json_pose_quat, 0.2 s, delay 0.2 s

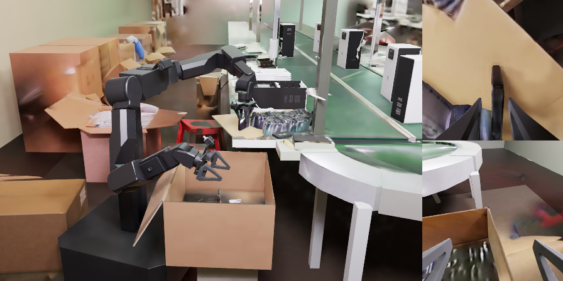R 488 -346 25, 94 2 -34, 2 -100 1, 99. L 405 217 54, 0 1 -100, -96 27 0, 33. Camera 902 -1604 631, -32 88 -34, 94 34 0
{"right": {"position": [0.488, -0.346, 0.025], "rotation": [0.002, -0.818, -0.010, -0.575], "gripper": 0.099}, "left": {"position": [0.405, 0.217, 0.054], "rotation": [0.001, -0.606, 0.795, 0.003], "gripper": 0.033}}

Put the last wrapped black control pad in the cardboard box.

{"left": {"position": [0.403, 0.217, 0.053], "rotation": [-0.003, -0.606, 0.796, 0.001], "gripper": 0.000}}
